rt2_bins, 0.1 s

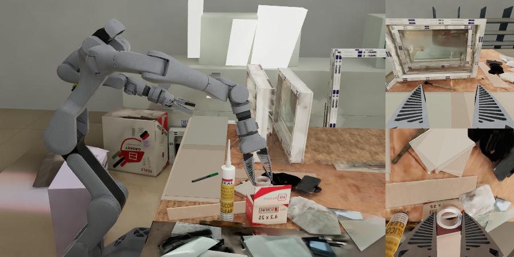R 667 -357 125, 30 -28 -91, 94 25 24, 59. L 340 257 207, 94 0 -35, 0 -100 -1, 119. Camera 544 -1768 840, -9 93 -34, 100 10 0

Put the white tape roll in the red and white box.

0 129 125 128 128 127 127 153 128 128 128 128 128 128 2
